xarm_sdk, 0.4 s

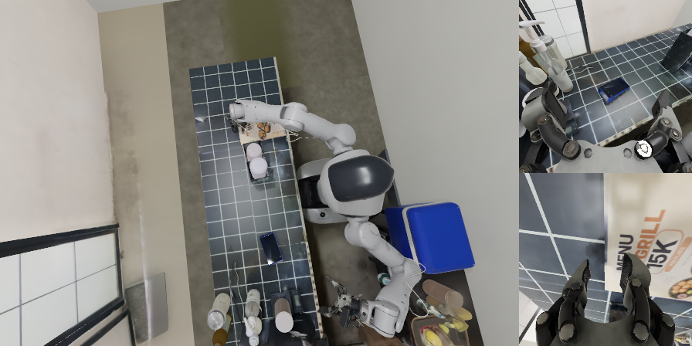R 530 -470 28, 14 1 -99, -99 -7 -14, 43. L 256 439 381, 88 -40 -26, -41 -91 1, 121. Camera 449 17 1332, -1 -13 -99, -99 15 -1
right.set_servo_cartesian([529.6, -469.6, 28.3, -171.9, 0.1, -85.9])
right.set_gripper_position(306)
left.set_servo_cartesian([256.1, 439.5, 380.8, 178.4, -75.1, -22.9])
left.set_gripper_position(850)

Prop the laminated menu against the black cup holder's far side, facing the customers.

right.set_servo_cartesian([530.1, -469.2, 16.4, -172.1, 0.0, -85.8])
right.set_gripper_position(304)
